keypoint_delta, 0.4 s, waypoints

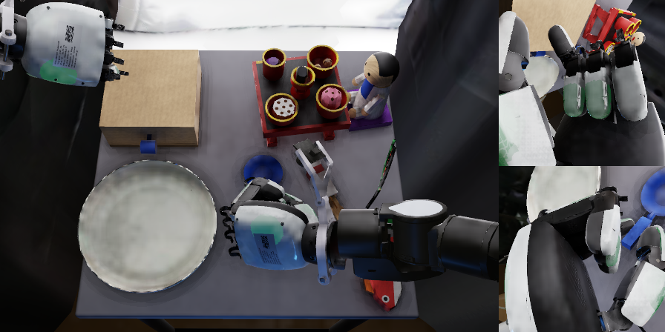R 32 674 245, -2 98 19, 99 -1 14, 12, tips 37 89 71, 38 52 77, 11 74 12, 24 73 -4, 37 72 -19. L -223 573 412, 0 100 -8, 100 0 0, 27, tips 50 -100 60, 49 -48 63, 29 -76 1, 46 -71 -7, 57 -73 -27. Camera 702, 0 91 41, 100 0 0

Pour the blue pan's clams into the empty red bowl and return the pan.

R498501499483501498519500503t500505501i500496501m500500500 L500500500506500500494500500t500501500i500500500
